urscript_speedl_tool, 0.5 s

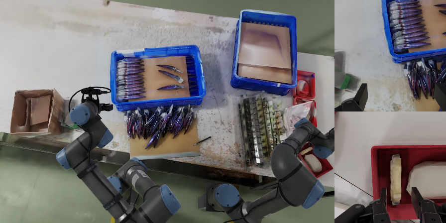R 883 1542 385, 0 100 0, 45 0 -89, 35. L -336 1179 517, 0 86 52, 100 2 -4, 88. Camera 1629, 0 93 38, 100 0 0

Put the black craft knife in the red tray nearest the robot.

speedl(in_tool([-0.028, -0.086, -0.006, 0.00, 0.00, 0.00]), a=5) # right
rq_move(153) # right
speedl(in_tool([0.000, 0.000, 0.000, 0.00, 0.00, 0.00]), a=5) # left
rq_move(0) # left
